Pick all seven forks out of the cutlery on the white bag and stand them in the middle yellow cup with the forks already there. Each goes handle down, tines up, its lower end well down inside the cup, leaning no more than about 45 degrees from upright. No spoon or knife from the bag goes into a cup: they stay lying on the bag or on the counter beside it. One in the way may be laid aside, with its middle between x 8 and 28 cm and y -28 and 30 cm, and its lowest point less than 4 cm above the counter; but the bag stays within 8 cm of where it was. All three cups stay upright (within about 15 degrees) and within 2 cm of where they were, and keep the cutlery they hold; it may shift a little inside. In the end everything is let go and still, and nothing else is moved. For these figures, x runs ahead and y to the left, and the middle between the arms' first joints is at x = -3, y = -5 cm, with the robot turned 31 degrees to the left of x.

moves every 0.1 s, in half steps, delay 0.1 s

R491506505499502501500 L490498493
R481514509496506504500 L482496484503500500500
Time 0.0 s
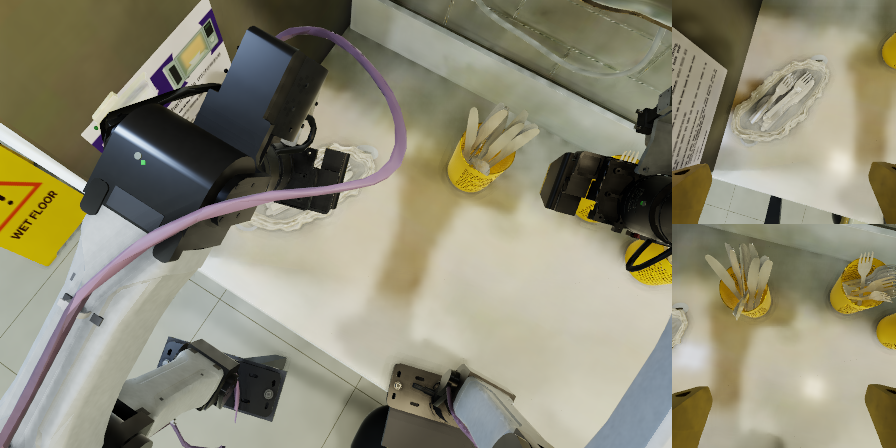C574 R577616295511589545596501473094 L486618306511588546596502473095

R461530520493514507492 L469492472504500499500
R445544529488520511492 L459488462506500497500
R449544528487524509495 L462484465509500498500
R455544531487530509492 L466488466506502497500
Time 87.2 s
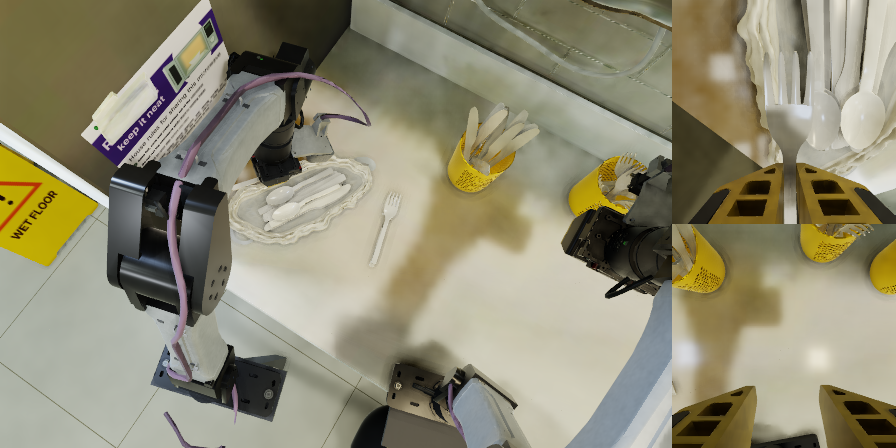C574 R585636284514594529589501454038 L473674325485599496538501407007

L496504498
L499506499
L499506499
L499506499
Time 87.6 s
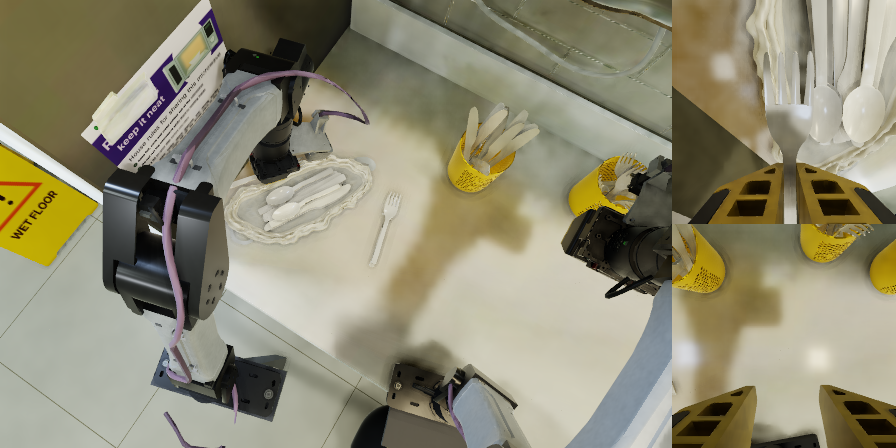C574 R585636284514594529589501454038 L473673325485599496537502407007

L500506497
L500506497
L500506497
L500506497
L501506499
L501504501
L501504501
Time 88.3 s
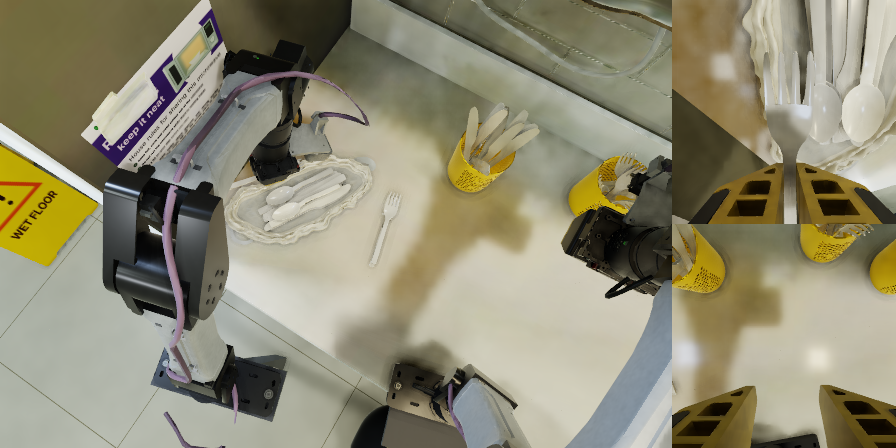C574 R585636284514594529589501454038 L472674325484599495538502407007

hold
L511504498500496500500
L520504495501492499500
L543506485503476497500
L567508476504464496500
L583508469507454493500
L590508468507448490500
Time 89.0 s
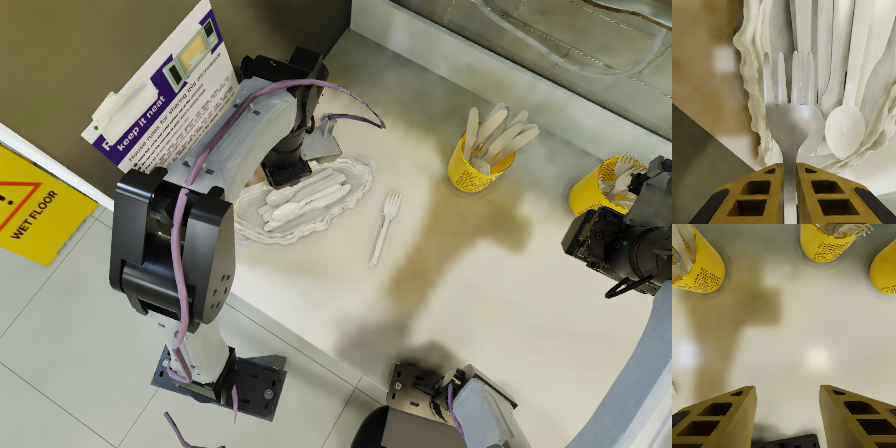C574 R585636284514594529589501454038 L478675322484599496545503411007

L565506479506456492500
L565502479507452490500
L572504477509450492500
L559504481507458493500
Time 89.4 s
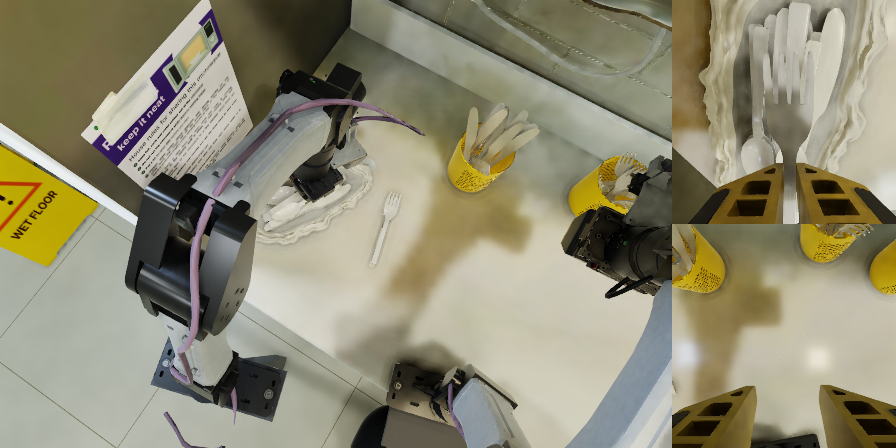C574 R585636284514594529589501454038 L490676318487599496561505421007

L570502476507456490500
L575504475507450490500
L559504481506458492500
L567506479506456492500
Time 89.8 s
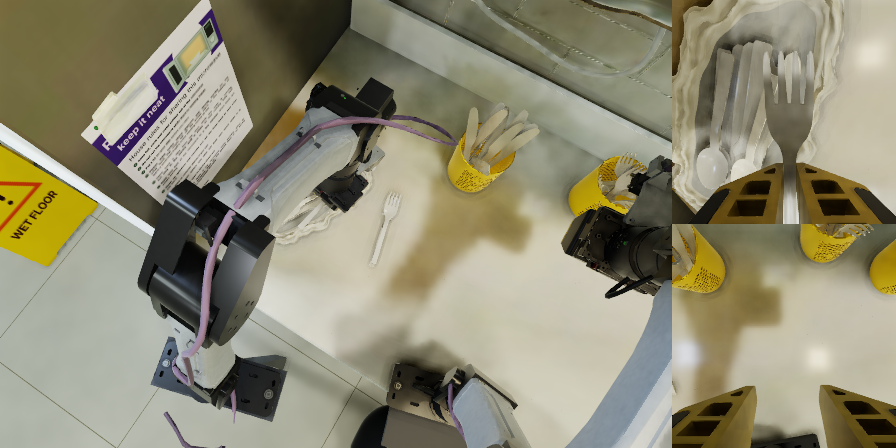C574 R585636284514594529589501454038 L500676314490600498575506434007

L572508477506452492500
L559508484505458493500
L567510481505456493500
L569508486506456492500
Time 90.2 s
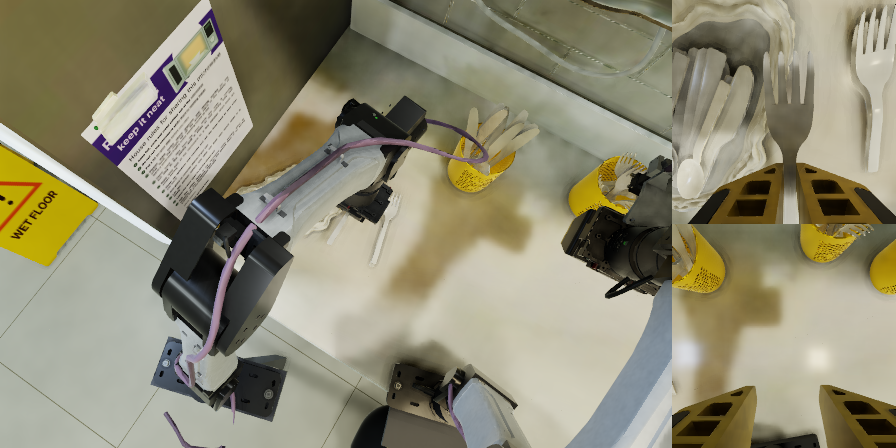C574 R585636284514594529589501454038 L510678309493600500586506450007

L561506493507462493500
L557510494506470492500
L550514498505478493500
L541514500503484494500
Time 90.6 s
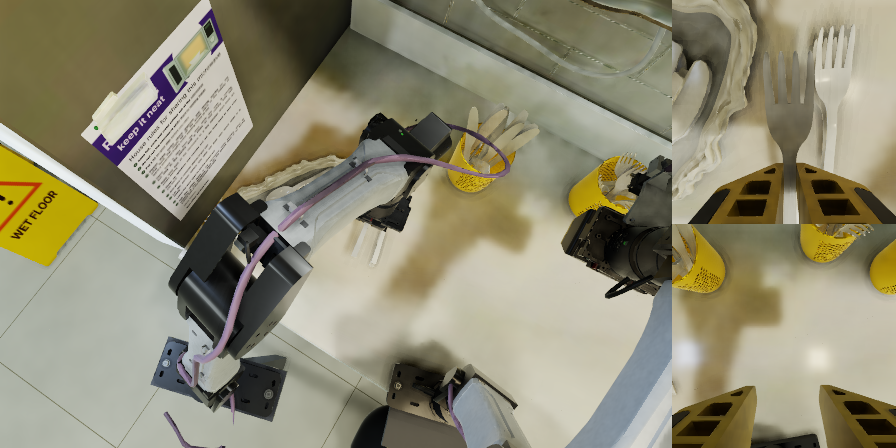C574 R585636284514594529589501454038 L517679306495600501592505462007

L537516501502488496500
L535514503502492496500
L531514504503494497500
L530514503503496497500
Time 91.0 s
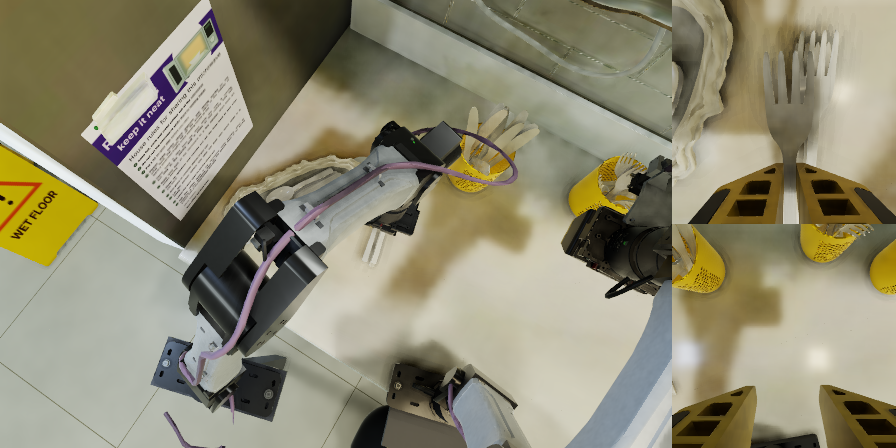C574 R585636284514594529589501454038 L520682305495600500594505466007

L525510504
L521512505
L517514509
L515516508
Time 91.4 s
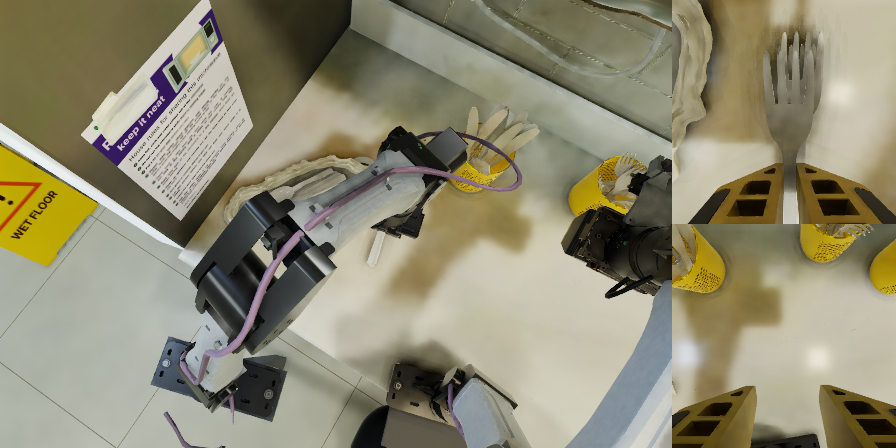C574 R585636284514594529589501454038 L522684305495600501594505466007

L513514505
L508510503
L507508502
L506508500
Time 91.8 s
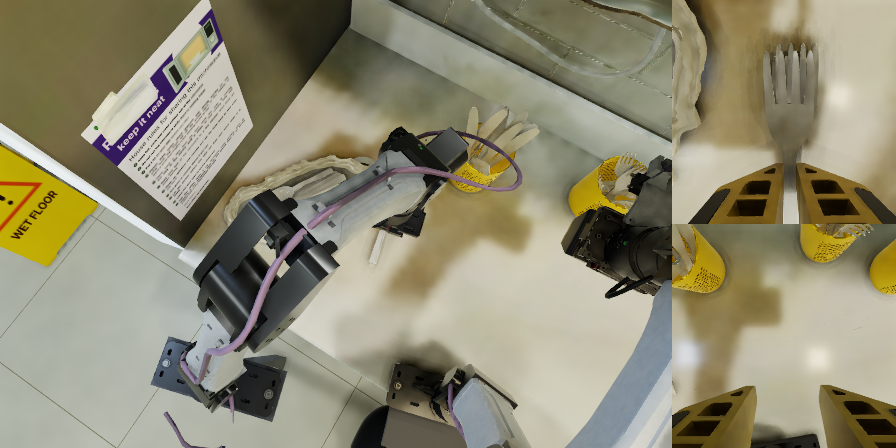C574 R585636284514594529589501454038 L523685305496600502594504467007

L506508500
L506508500
L506506500
L504504502
L504500502
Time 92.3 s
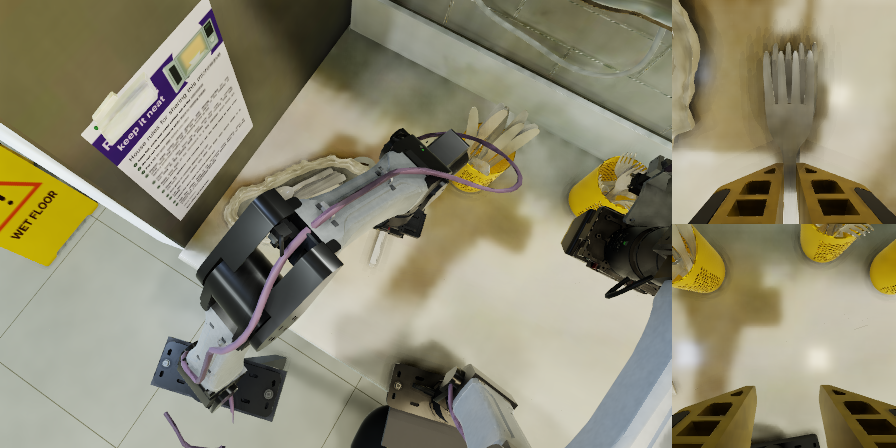C574 R585636284514594529589501454038 L524686305496600501594505467007

L503496503
L503496503
L503496503
L503496503
L503496503
hold
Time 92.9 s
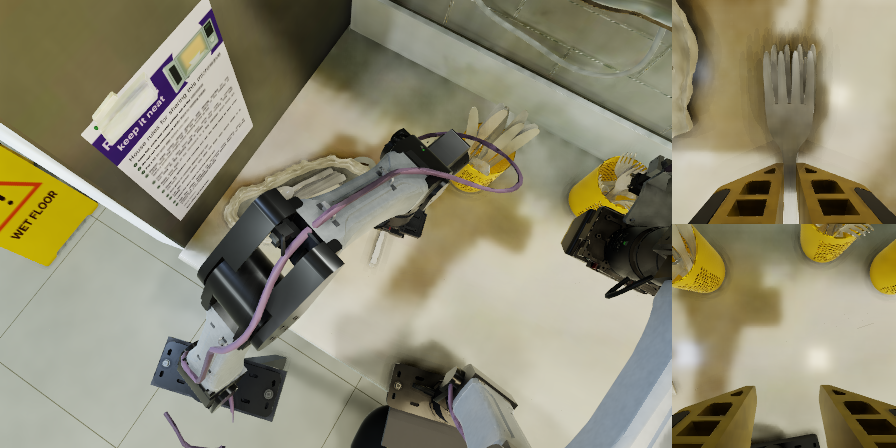C574 R585636284514594529589501454038 L524686305496600501594504468007

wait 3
L499504499
L499508499
L499510499
L499512499
L497514497
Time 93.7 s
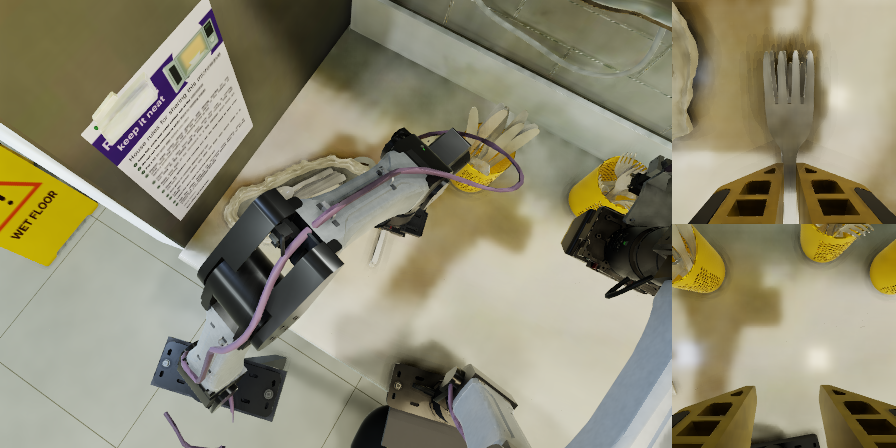C574 R585636284514594529589501454038 L524686306497600502595504468006

L496514496
L496514496
L493512495
L493512495499500501516
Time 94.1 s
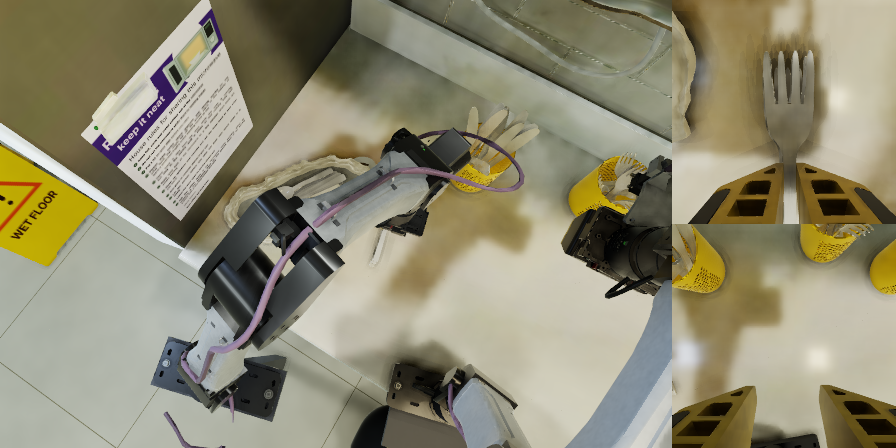C574 R585636284514594529589501454038 L525686306497600503595504468006

L492512494499500501516
L492512494499500501511
L492510494
L497504497
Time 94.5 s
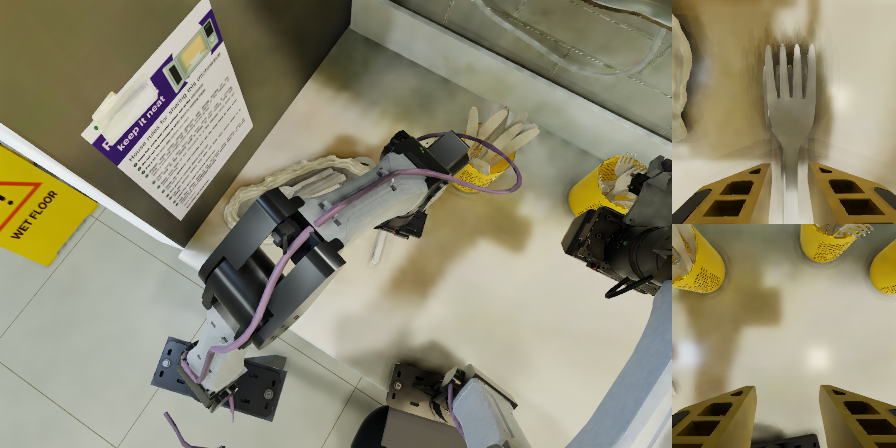C574 R585636284514594529589501454038 L524687306497600502595504468021

hold
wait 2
L499488499
L499478499
L493448498
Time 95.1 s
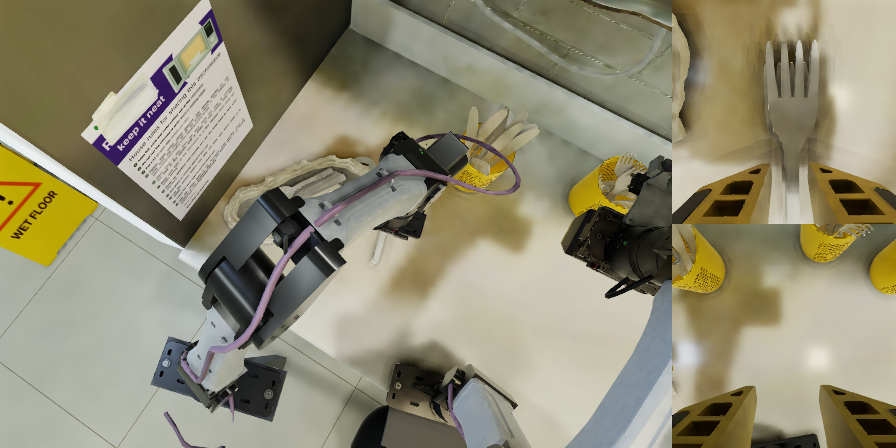C574 R585636284514594529589501454038 L524688305496600502595504468021

L489420500
L472402502504500496508
L453394500512500492508
L439402499514500492500
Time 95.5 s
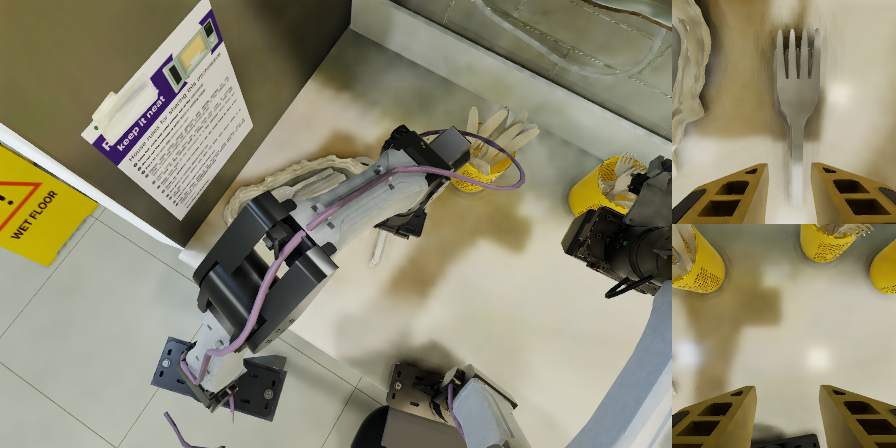C574 R585636284514594529589501454038 L522681305496600502595504468027

R493502501 L425416496514502495507
R487506501497500500500 L422430495513502496507
R482508501 L420436495514504498500
R483508499496500501500 L439448499511504498500
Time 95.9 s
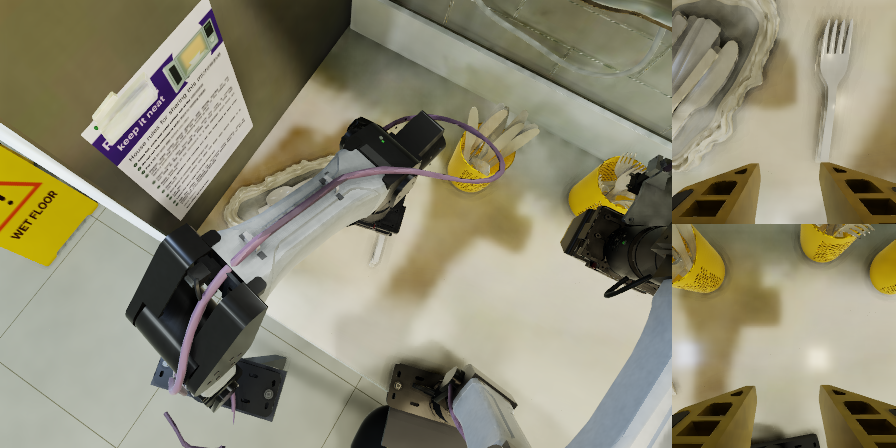C574 R584636284514595529589501454038 L511668304501600508595502470035

R468514497494500503500 L441444500514504498508
R451518497491500505500 L438444500516504496508
R435524495488498505500 L424438497516504496500
R451518491490502504500 L441446498513504496500
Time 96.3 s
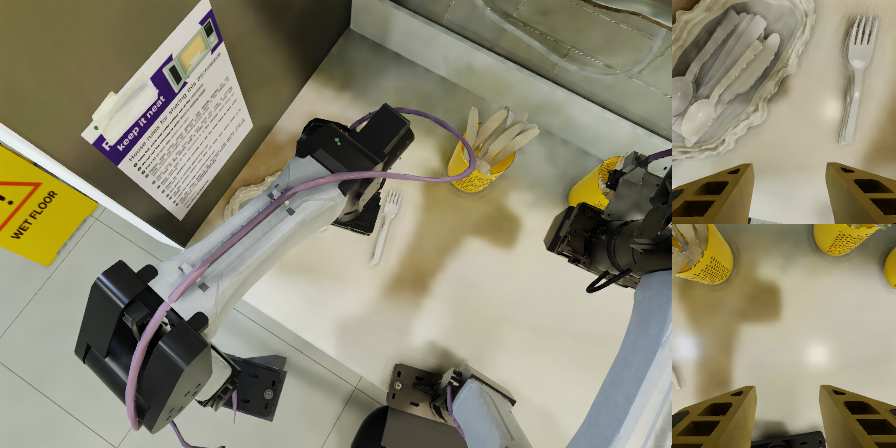C574 R578638286512596527590501457038 L503663303503599513595501470043

R447520489488504505500 L442444499514504498508
R438524489486504505500 L436448496514506498508
R420532490484502506500 L424444494514504498500
R442524488487504504500 L441450495513504496500
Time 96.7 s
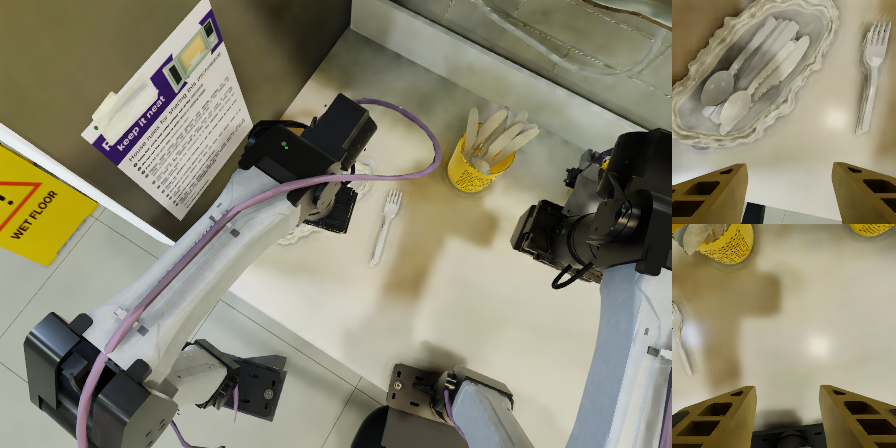C574 R566642287508598521592501461038 L491654303505598520596501471050

R445524488487508504500 L451454494511506498505
R440526491486508505500 L455462493509508498505
R424534491483504505500 L449460492509506498500
R447530489483506505500 L462466491509506498500
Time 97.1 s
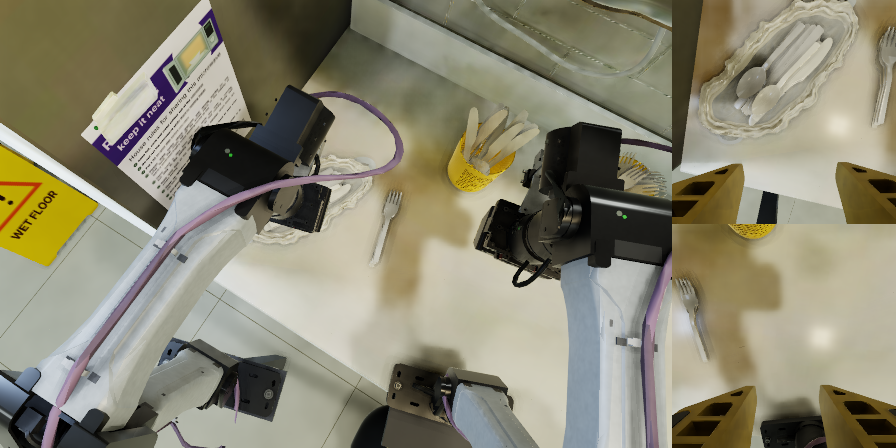C574 R557645287506598517593501462038 L484649303506597524596501472055

R451534497481506504500 L476470492507508496500
R448538502481506504500 L485476492506508497500
R429546508480502505500 L485478495506506497500
R449536504484504504500 L489478497507504496500
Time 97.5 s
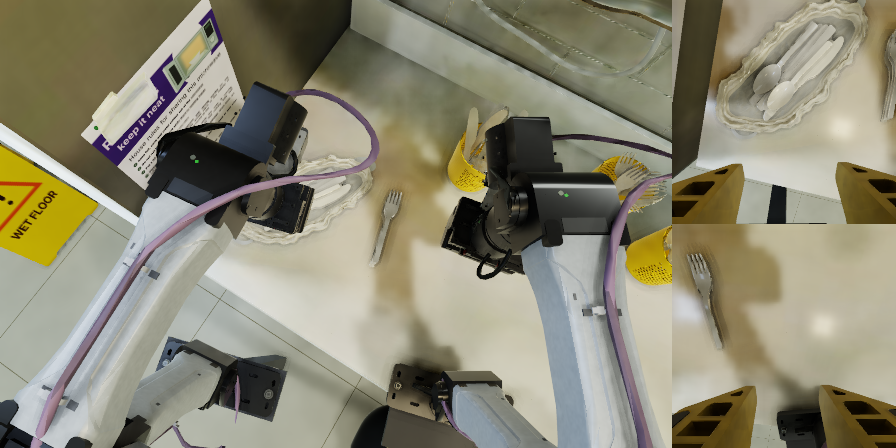C574 R547650287503600509593500464038 L480646303506596526596502471055

R453536514486506505500 L494480497507504496500
R450540522484504506500 L497482497504504496500
R436550531481500506500 L499486499504504496500
R449534525487500507500 L499486499504504496500
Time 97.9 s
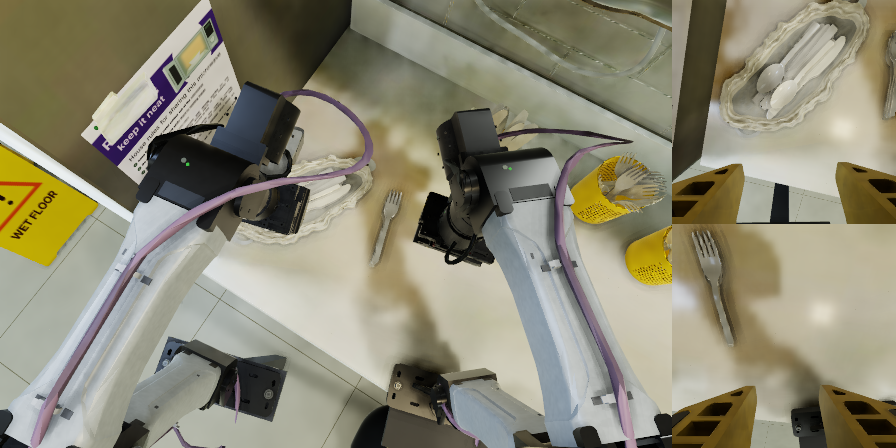C574 R539656290502600500594498465038 L479645302506596526595502470055

R453528535491502508500 L500486500504502496500
R453528541491502508500 L500486500504502496500
R444540552488498508500 L501490501
R456534535490498507500 L501492501
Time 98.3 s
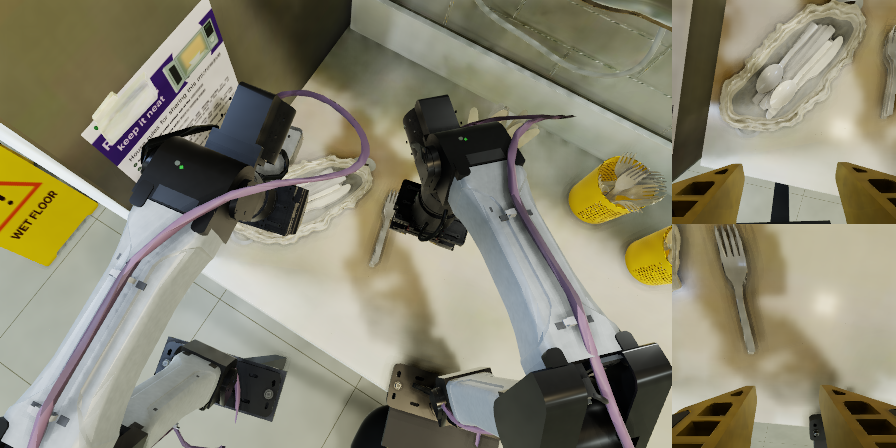C574 R532662296500600494594498466038 L478644302508596527595501469055

R459534535488498508500 L501494501
R459534541488498508500 L501496501
R457538545487498507500 L501496501
R470544541488498505500 L500496503
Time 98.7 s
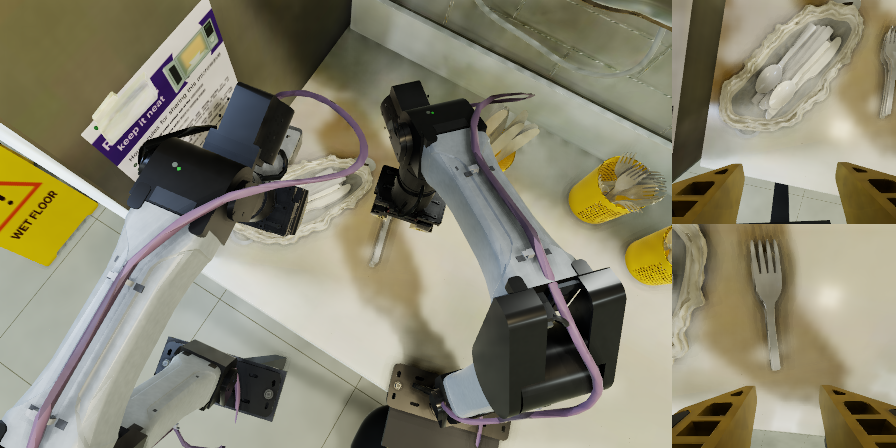C574 R525670305496599487595499468038 L478644302509596528595500469055

R487536536490500504500 L500496503
R496524531494500503500 L500496503
R503520527
R512520522
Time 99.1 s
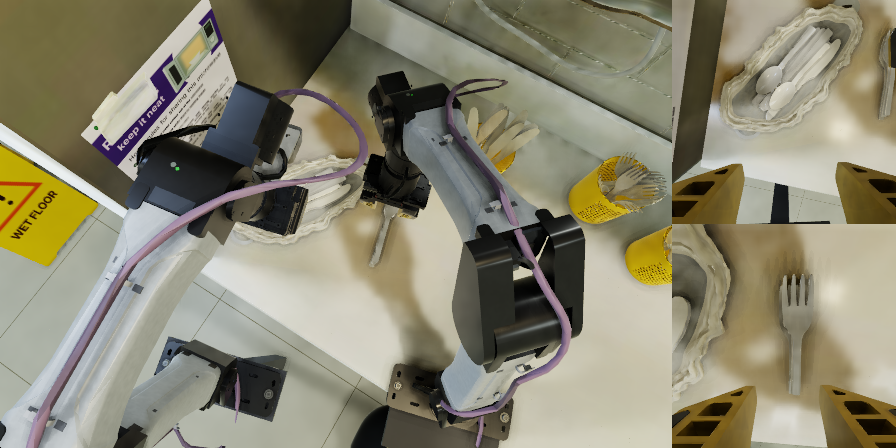C574 R523675310495599485595500468038 L479644302509596528595500469055

R513518520
R511518517
R508516514
R507512507
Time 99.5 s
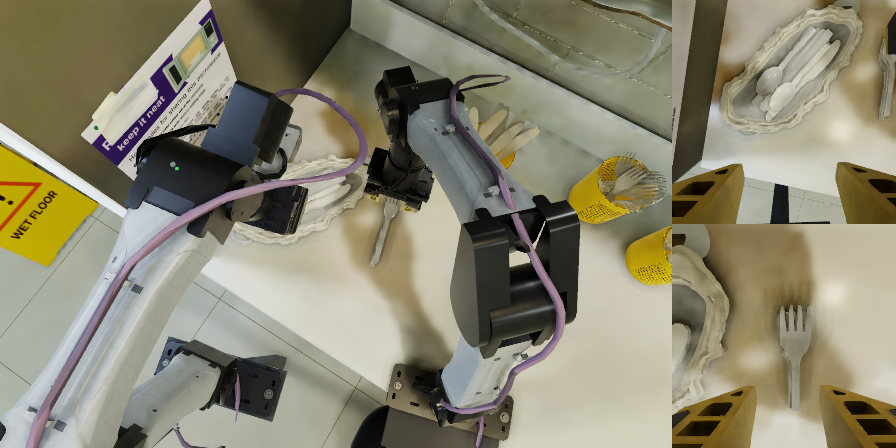C574 R525677313495599485595500467038 L478644302509596528595500469055

R507512507
R507514507
R507516510
R505514506
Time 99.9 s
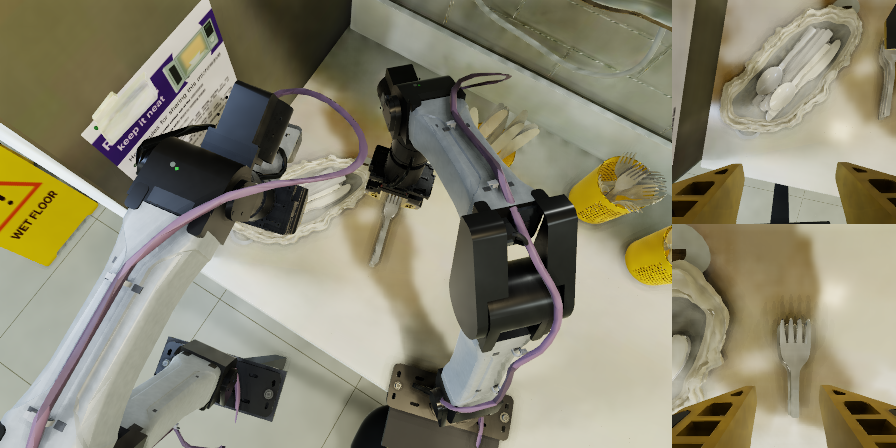C574 R526678315495599485595500468038 L478644302509596528595500469055

R504510502
R504506499
R503506497
R503506497
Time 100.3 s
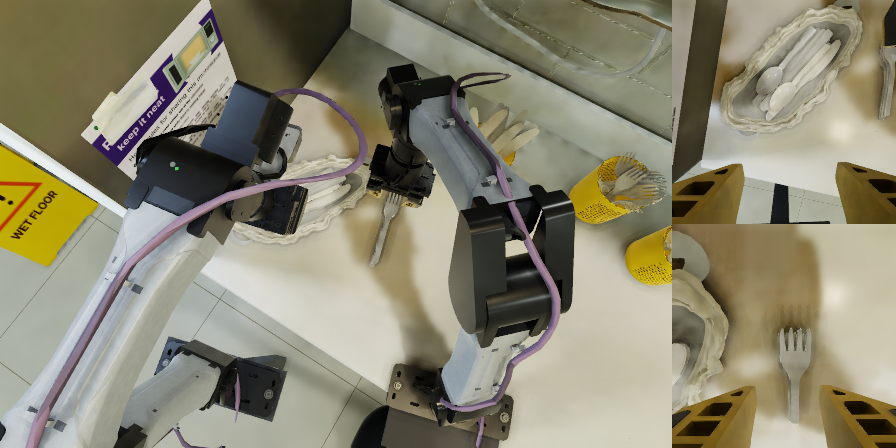C574 R526679316495599485595500468038 L478644302509596528595500469055

R503504497
R502504496
R502500496
R500500494
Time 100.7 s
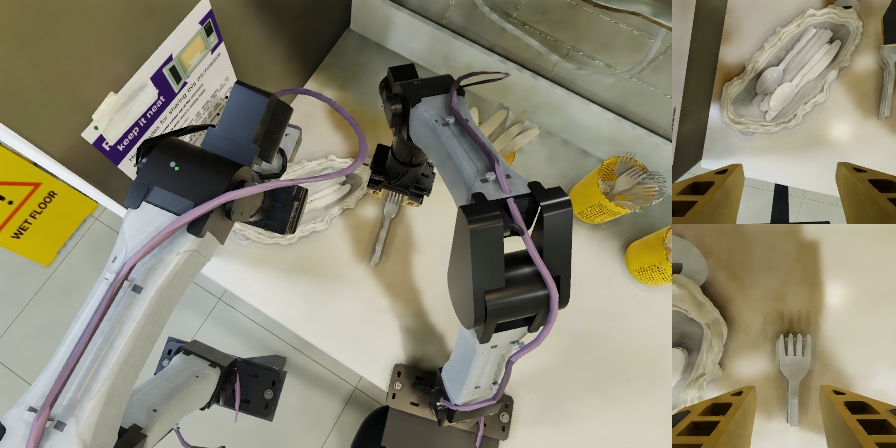C574 R526680316495599484595500469038 L478644302509596528595500469055

R500500494
hold
hold
hold
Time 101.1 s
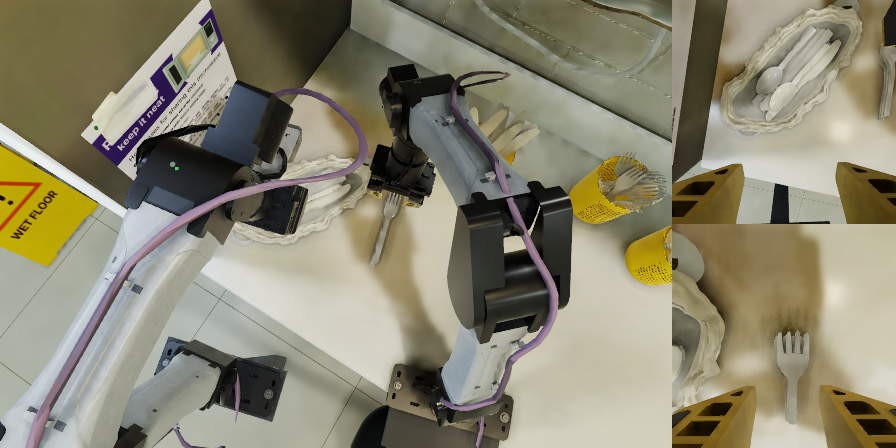C574 R526680316495598483595500469038 L478644302509596528595500469055

R501504501
R503508503
R504518507
R507524513
R504528513
R502526511
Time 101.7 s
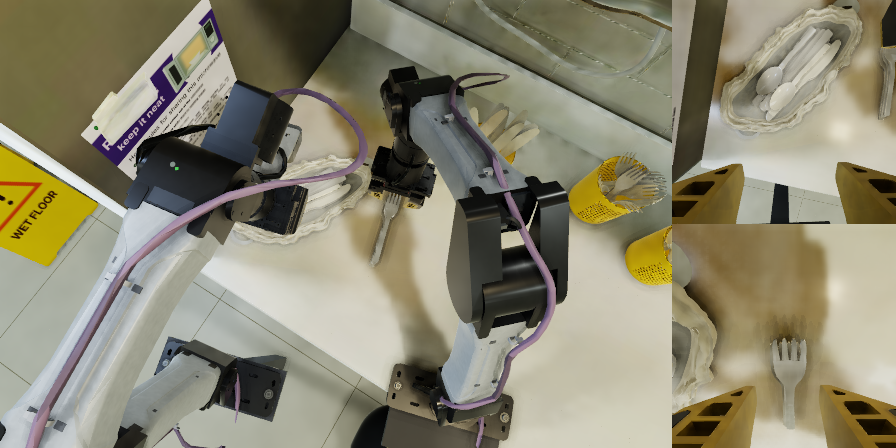C574 R527683316495598481595499468038 L478644302509596528595500469055

R500520508
R498522504
R500526500
R499522499
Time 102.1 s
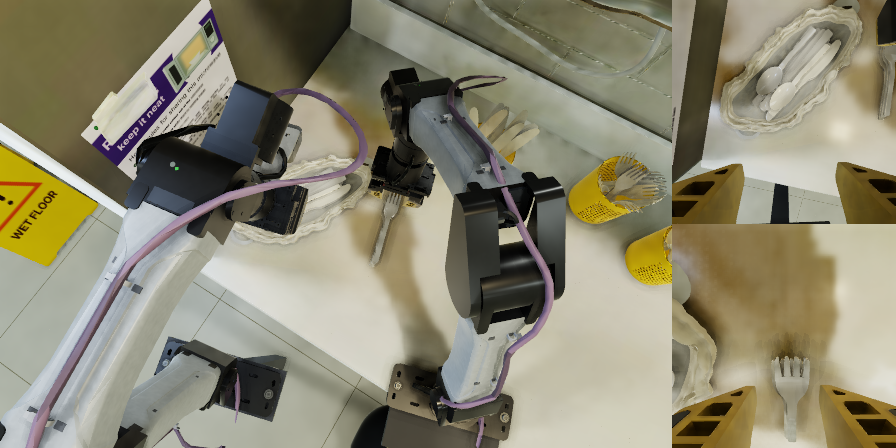C574 R527684317495598483595500469038 L478644302509596528595500469055

R499520499
R500516500
R499516499
R500516497
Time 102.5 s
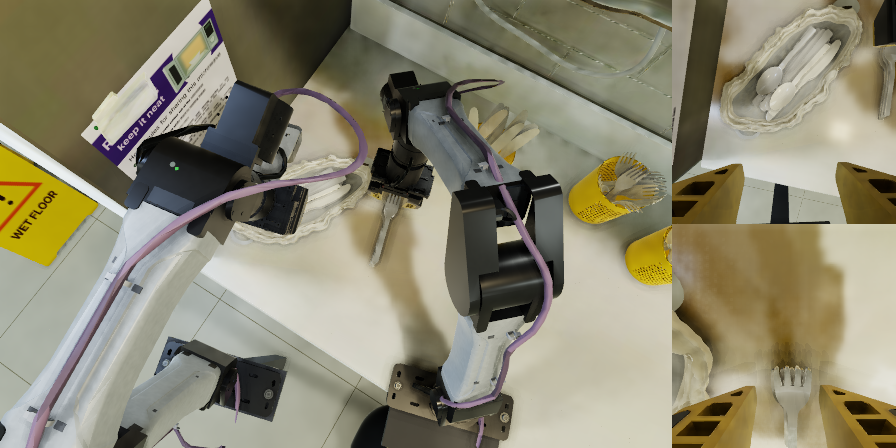C574 R527686317495598483595500469038 L478644302509596528595500469055

R500516497
R500516497
R500514497
R500512497
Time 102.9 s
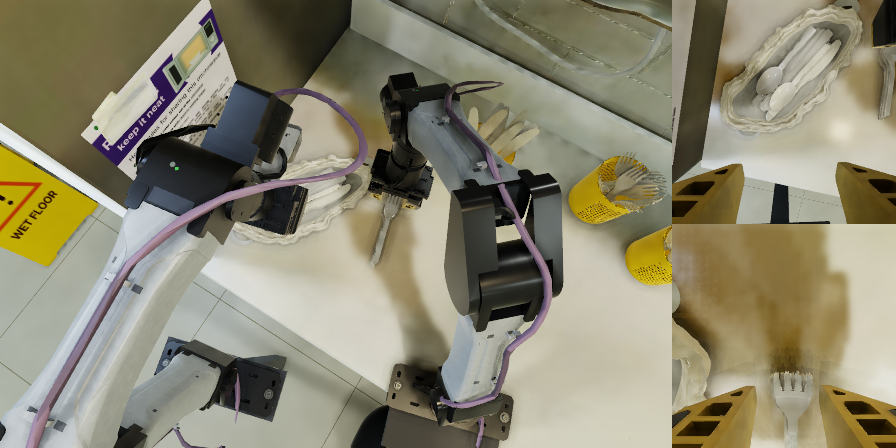C574 R527687317495598483595500469038 L478644302509596528595500469055

R499510496
R499510496
R500508497
R500504500
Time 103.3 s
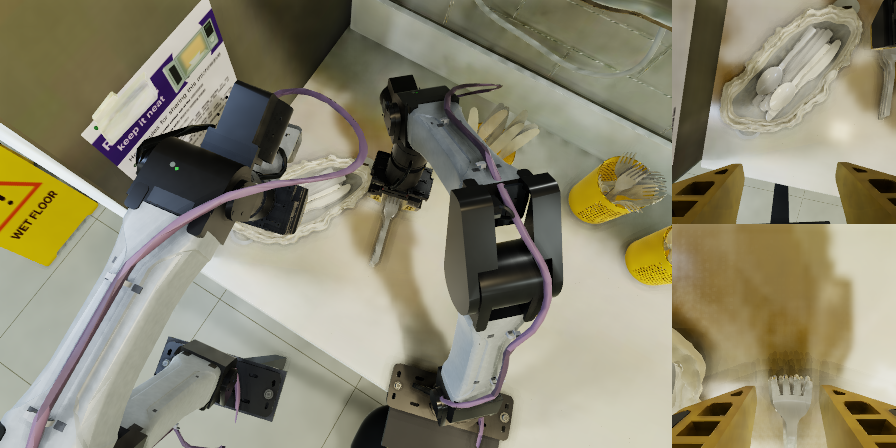C574 R527688317495598483595500469038 L478644302509596528595500469055

hold
hold
hold
hold
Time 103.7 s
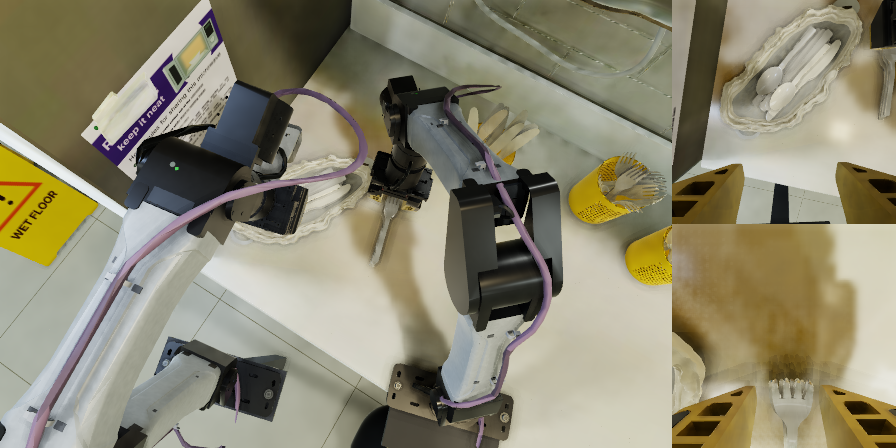C574 R527688317495598483595500469038 L478644302509596528595500469055

R499502499
R499506499
R500506500
R500506500
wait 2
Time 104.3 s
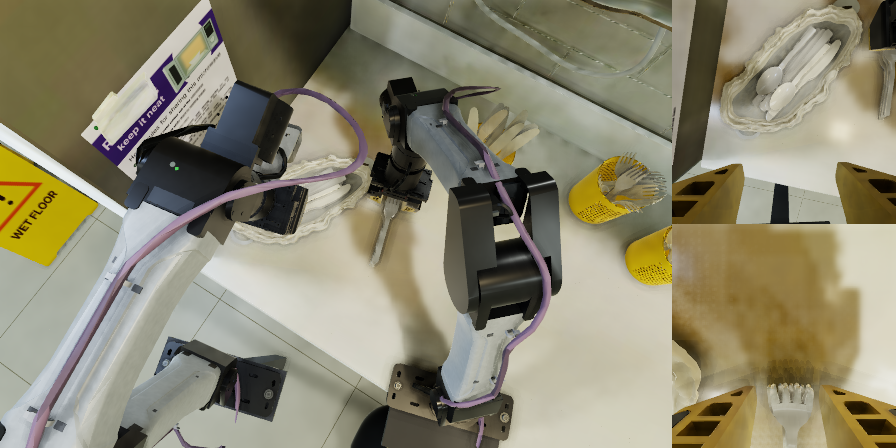C574 R527689317495598483595500469038 L478644302509596528595500469055

hold
hold
R500500500499500501494
R500500500499500501494
R500500500499500501488
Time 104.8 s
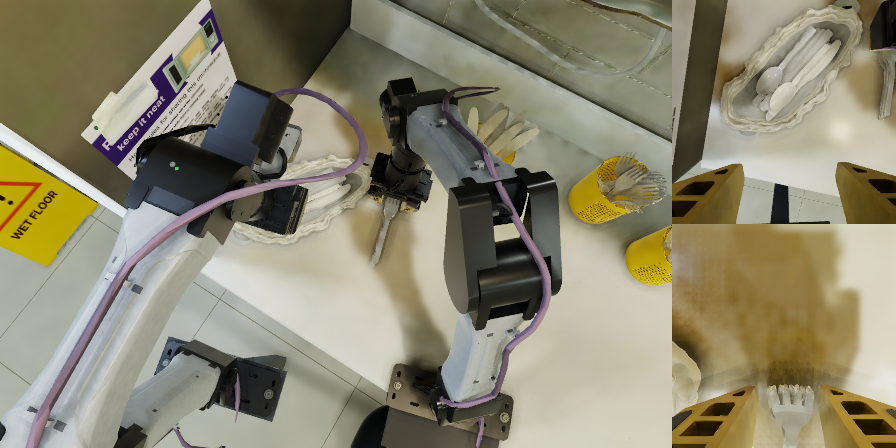C574 R527689317495598483595500469034 L478644302509596528595500469055

R499498501500500500488
R499498501500500500488
R499496501500500500488
R501496501500502500488
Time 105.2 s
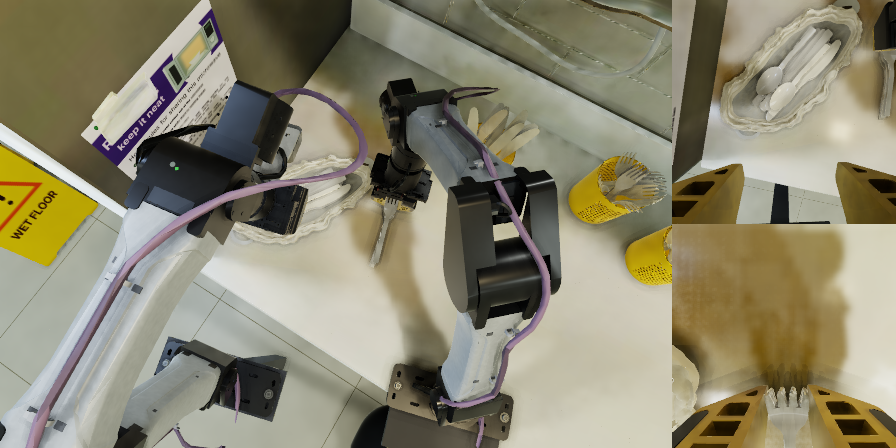C574 R527690316495598482595500469023 L478644302509596528595500469055

R500496503500500500494
R499496501500500500494
R499488501500500500494
R500480500500500500504
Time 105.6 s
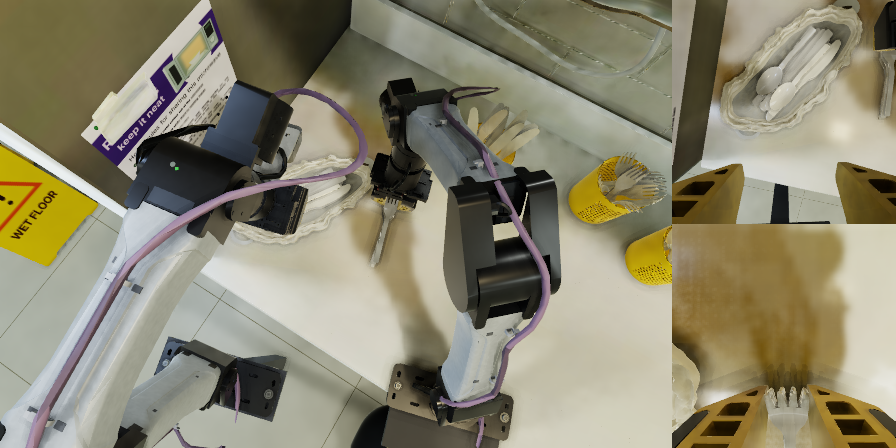C574 R527689317495598482595500469022 L478644302509596528595500469055

R499456499
R497438494501502499500
R492414477512504495500
R487396460519508491500
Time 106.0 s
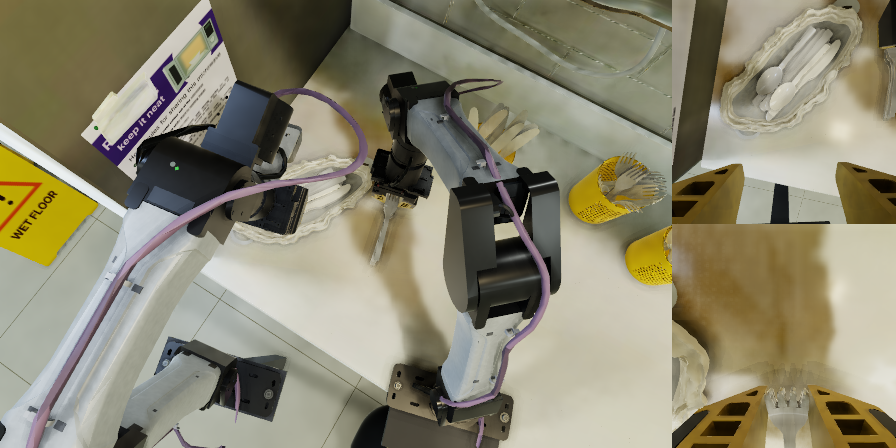C574 R527686317495598481595499469022 L478644302509596528595500469055

R491372440529512487500
R501362428535516482500
R542376428535520479500
R579390432533524477500
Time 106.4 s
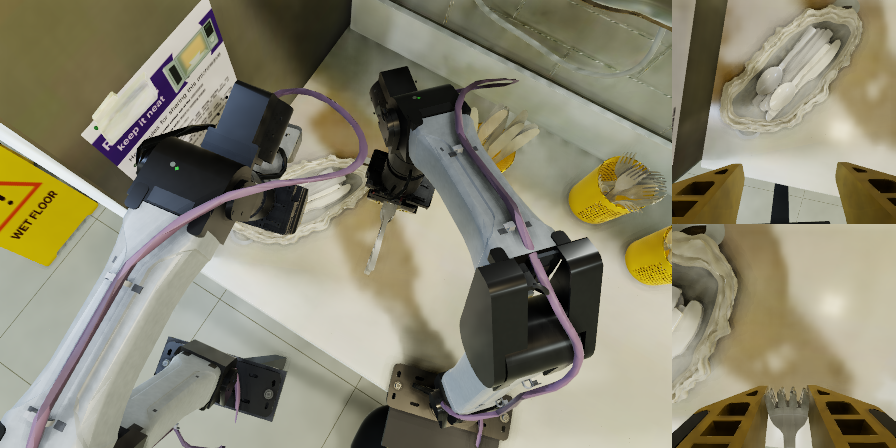C574 R524667309498600495594500466022 L478644302509596528595500469055

R607406442532524476500
R624414448534522474500
R616428461529518476500
R605440469528512477500
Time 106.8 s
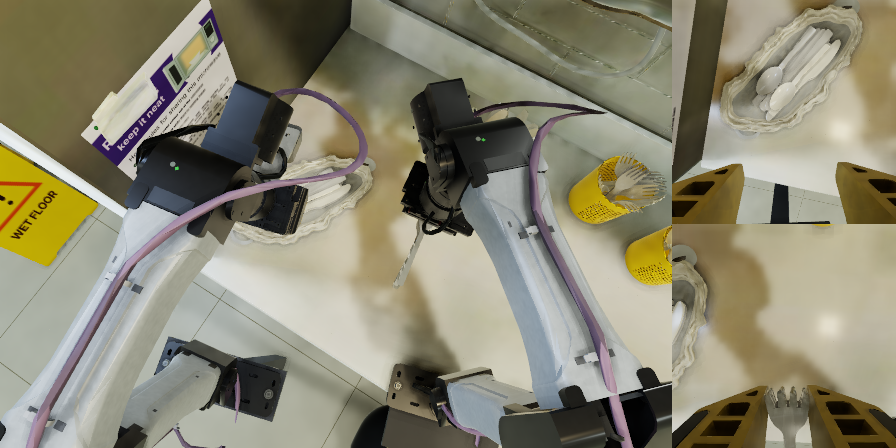C574 R538651300507599512590499455022 L478644302509596528595500469055

R594452478524508478500
R569470486518504484500
R570470493518504484500
R577470497520504484500
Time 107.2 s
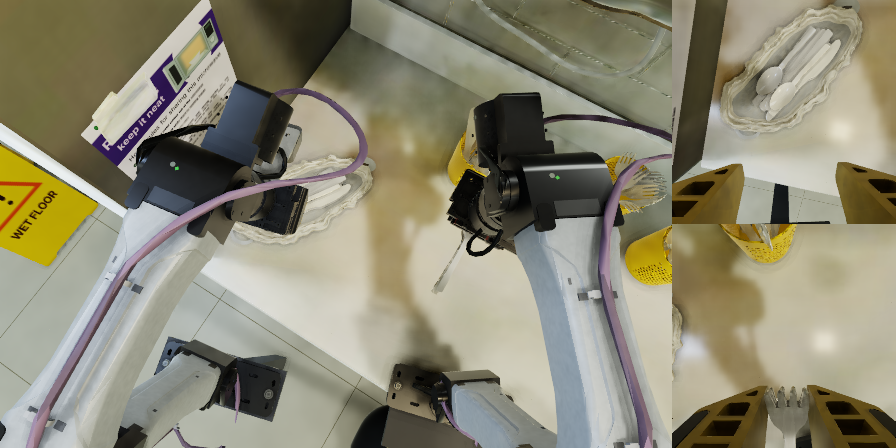C574 R551644296515597520586497450022 L478644302509596528595500469055

R591464501526506481500
R571468503525502483500
R570470511526500484500
R577472519526502484500
